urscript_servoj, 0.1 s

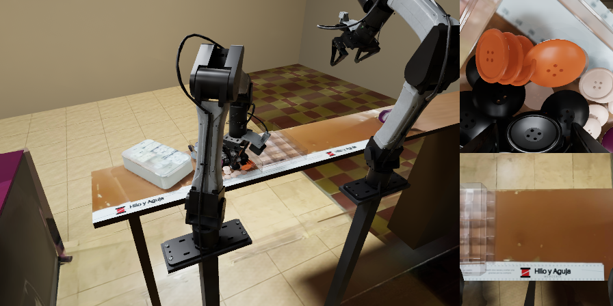R joints -13 76 99 -84 -7 -11, 271 -315 322, 49 2 -87, 0 -100 -2, 98. L joints -37 111 76 -56 0 104, 276 69 39, -1 2 -100, -63 78 2, 49. Camera -449 403 578, 77 -33 -55, -39 -92 0
servoj([-0.2233, 1.3289, 1.7276, -1.4724, -0.1241, -0.1857]) # right
rq_move(0) # right
servoj([-0.6451, 1.9321, 1.3194, -0.9734, -0.0085, 1.8216]) # left
rq_move(127) # left

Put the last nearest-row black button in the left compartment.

servoj([-0.6434, 1.9487, 1.3249, -0.9741, -0.0019, 1.8235]) # left
rq_move(124) # left
